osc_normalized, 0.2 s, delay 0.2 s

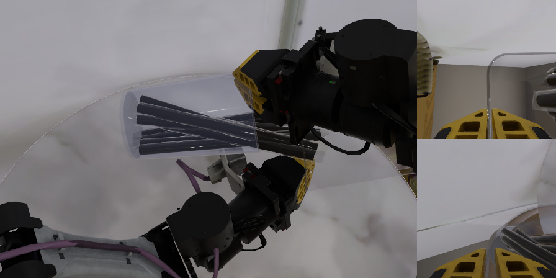R 228 -45 387, 66 67 -33, -27 -19 -94, 8. L 178 -129 250, 55 -83 12, 4 16 99, 2. Camera -183 52 897, 54 -7 -84, -13 -99 0

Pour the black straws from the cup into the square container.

[0.000, 0.000, 0.000, 0.000, 0.000, 0.000, 1.00, 0.000, 0.000, 0.000, 0.000, 0.000, 0.000, 1.00]
